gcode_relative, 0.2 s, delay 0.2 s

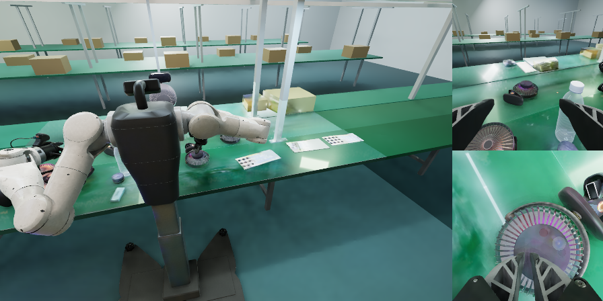R 324 -213 87, 15 30 -94, 87 -49 -1, 10. L 258 396 283, 88 -39 -26, -40 -92 1, 82. Camera -762 -80 813, 80 -23 -55, -28 -96 1

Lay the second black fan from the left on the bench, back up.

T1 G91 G1 X5.1 Y-4.0 Z-0.7 A-0.5 B0.2 C0.0 S82.4
